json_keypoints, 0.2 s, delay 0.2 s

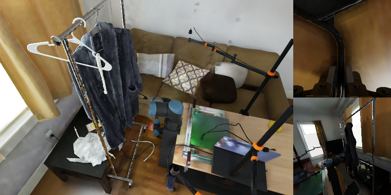R 297 157 26, -5 -14 -99, -98 20 2, 7. Camera -862 -11 1932, 67 19 -72, 27 -96 0
{"arm": {"points": [302.9, 174.5, 144.4, 310.1, 154.7, 25.6, 284.0, 160.1, 26.1]}}

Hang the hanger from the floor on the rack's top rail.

{"arm": {"points": [338.3, 169.1, 162.0, 333.9, 155.4, 42.4, 316.5, 165.3, 43.6]}}
